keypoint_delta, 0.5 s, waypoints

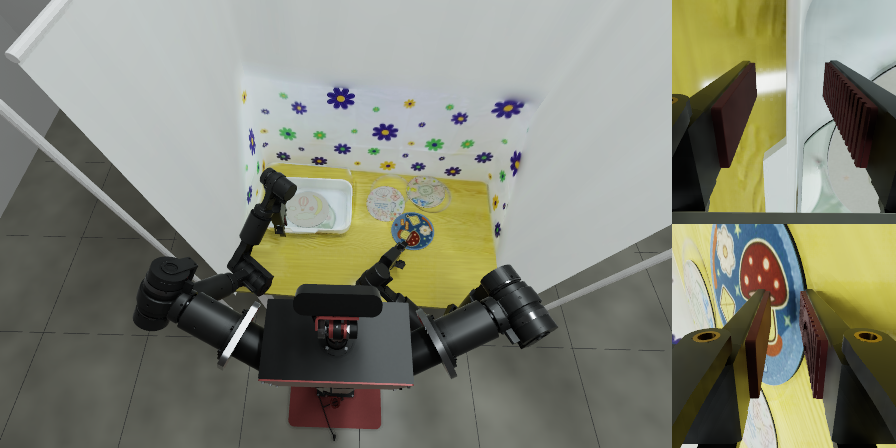R 275 1261 550, 50 59 63, -37 81 -46, 17. L -204 1226 610, 0 100 0, 5 0 100, 41. Camera 1285, 0 89 46, 100 0 0

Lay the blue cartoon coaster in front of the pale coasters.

R488487493501496503497503498 L499500500503500504501500496
